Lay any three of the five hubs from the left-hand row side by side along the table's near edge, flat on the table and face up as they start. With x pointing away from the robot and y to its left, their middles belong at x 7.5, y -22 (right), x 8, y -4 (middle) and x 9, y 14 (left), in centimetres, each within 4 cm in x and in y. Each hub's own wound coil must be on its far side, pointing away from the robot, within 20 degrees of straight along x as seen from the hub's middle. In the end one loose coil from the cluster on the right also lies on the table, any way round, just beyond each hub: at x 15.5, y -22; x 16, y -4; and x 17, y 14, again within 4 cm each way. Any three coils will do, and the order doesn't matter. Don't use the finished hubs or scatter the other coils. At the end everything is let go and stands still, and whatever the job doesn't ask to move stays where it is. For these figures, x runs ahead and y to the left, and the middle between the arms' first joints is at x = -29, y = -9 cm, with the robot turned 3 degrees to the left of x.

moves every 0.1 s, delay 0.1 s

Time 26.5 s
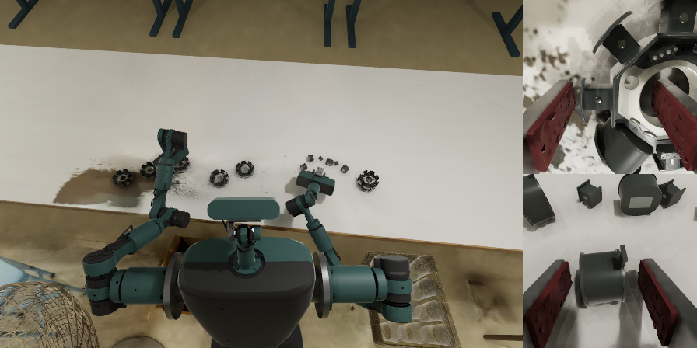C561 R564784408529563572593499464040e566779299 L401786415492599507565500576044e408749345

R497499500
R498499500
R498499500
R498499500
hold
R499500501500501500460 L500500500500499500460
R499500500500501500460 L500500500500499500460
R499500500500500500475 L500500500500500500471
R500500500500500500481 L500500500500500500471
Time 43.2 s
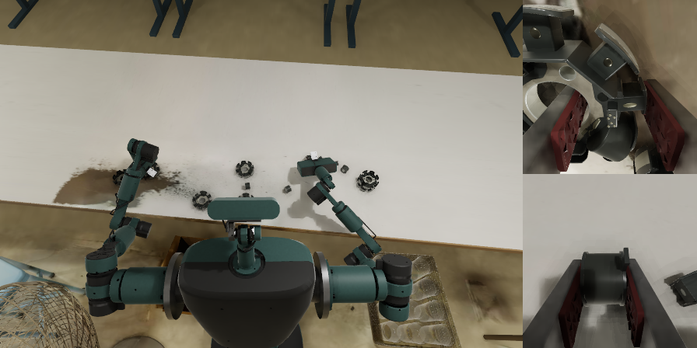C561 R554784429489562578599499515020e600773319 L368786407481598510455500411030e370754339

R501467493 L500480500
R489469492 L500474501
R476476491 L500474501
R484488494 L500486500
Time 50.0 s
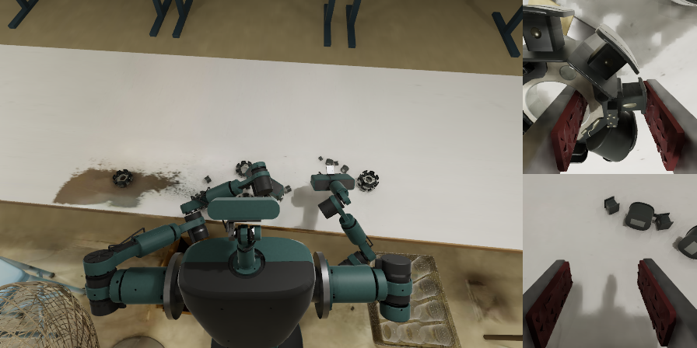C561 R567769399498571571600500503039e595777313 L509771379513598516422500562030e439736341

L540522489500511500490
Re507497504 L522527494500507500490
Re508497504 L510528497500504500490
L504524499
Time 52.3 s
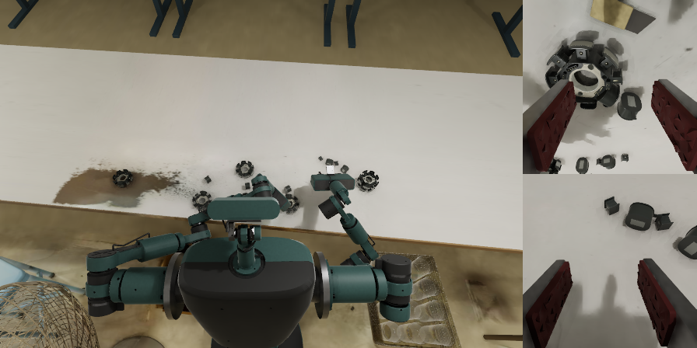C561 R567769399498570571600500503039e597776314 L514768369525594522433501574043e443745333

L496501497
hold
hold
hold
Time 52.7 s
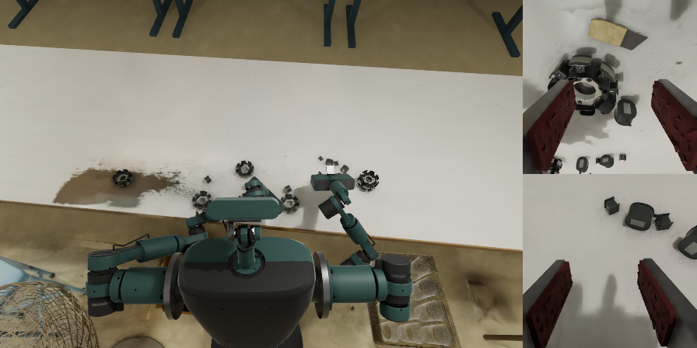C561 R567769399498570571600500503039e597776314 L512768367526594522433501574043e440748332

hold
hold
hold
hold
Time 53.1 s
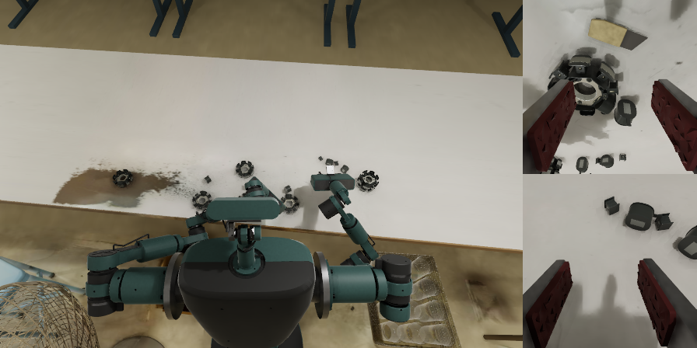C561 R567769399498570571600500503039e597776314 L512768367526594522433501574043e440748332

hold
hold
hold
hold
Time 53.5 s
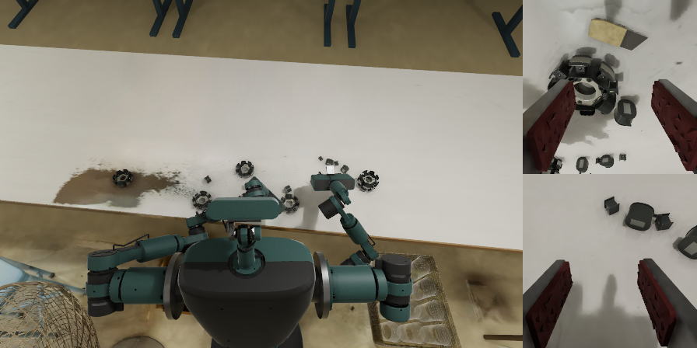C561 R567769399498570571600500503039e597776314 L512768367526594522433501574043e440748332

hold
hold
hold
hold
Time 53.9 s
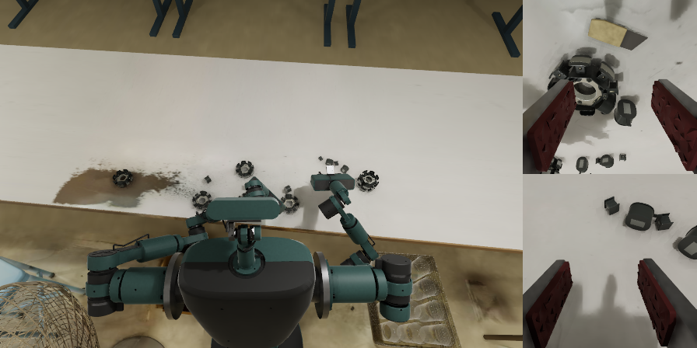C561 R567769399498570571600500503039e597776314 L512768367526594522433501574043e440748332

done
